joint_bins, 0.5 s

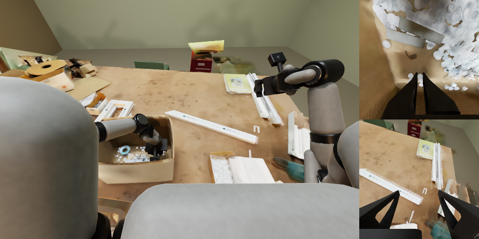R joints -8 30 18 -136 47 89 19, 553 -309 345, 75 -13 -65, 2 -98 21, 89. L joints -40 41 -66 -82 -68 -42 -46, 428 167 19, 0 -1 -100, -4 100 -1, 11. Torso joints 707. Base. Camera 62 58 659, 70 0 -72, 0 -100 0

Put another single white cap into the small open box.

128 128 128 128 128 128 128 253 88 163 121 82 183 122 100 16 128 128 128 128
